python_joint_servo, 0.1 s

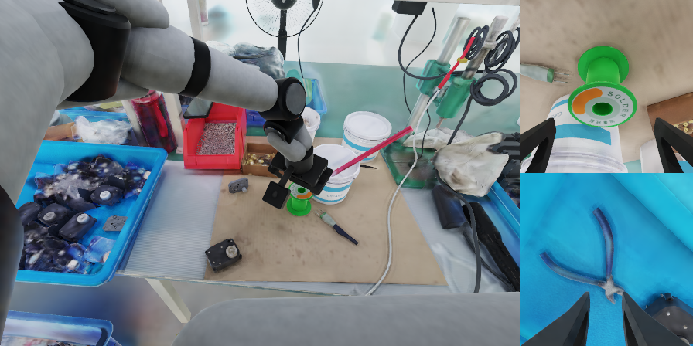R joints -47 86 -69 -56 -55 -58 -15, 226 -623 67, -9 -5 -99, 81 58 -11, 26. L joints -87 14 -97 -82 -59 -39 -24, 465 -40 96, 21 -15 -97, 59 81 0, 79. Torso joints 552. Base. Camera 63 59 546, 70 -1 -72, -2 -100 -1
right.servo_j([-0.827, 1.494, -1.210, -0.971, -0.969, -1.016, -0.253])
right.gripper.move(0.026)
left.servo_j([-1.527, 0.246, -1.686, -1.431, -1.037, -0.678, -0.420])
left.gripper.move(0.079)
torso.move(0.552)
base.move(0.000, 0.000, 0.000)

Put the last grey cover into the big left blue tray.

right.servo_j([-0.915, 1.544, -1.230, -1.017, -0.877, -1.079, -0.370])
right.gripper.move(0.067)
left.servo_j([-1.561, 0.307, -1.688, -1.475, -0.945, -0.602, -0.508])
left.gripper.move(0.081)
